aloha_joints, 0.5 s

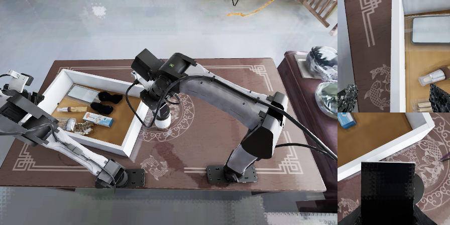R joints 54 94 95 -66 3 8, 235 76 225, 29 31 -91, 70 -71 -2, 34. L joints 59 130 122 -60 34 73, 350 624 148, 64 -4 -77, -30 -93 -20, 80. Camera -119 13 746, 50 1 -87, -4 -100 -3
[1.021, 2.273, 2.135, -1.054, 0.595, 1.276, 0.86, 0.934, 1.648, 1.663, -1.148, 0.047, 0.139, 0.36]

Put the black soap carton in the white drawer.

[1.028, 2.299, 2.176, -1.062, 0.642, 1.293, 0.85, 1.136, 2.219, 2.451, -1.381, 0.017, 0.024, 0.31]
